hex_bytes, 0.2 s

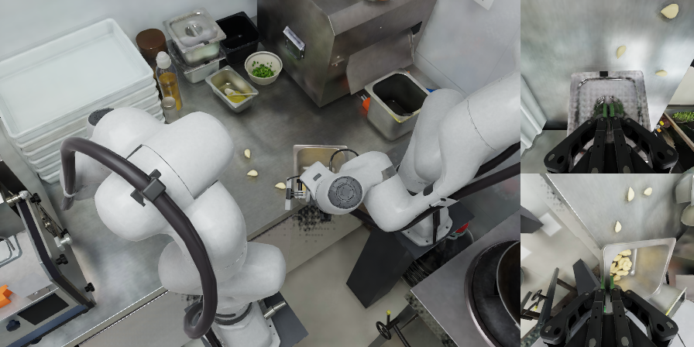R 176 1122 625, -1 89 46, 2 -46 89, 11. L -376 1130 616, -10 99 -8, 61 0 -79, 8. Camera 1233, 0 85 53, 100 0 0

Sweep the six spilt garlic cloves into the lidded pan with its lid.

8095BF70D7D793F5A6FFD800800800800800800FFF
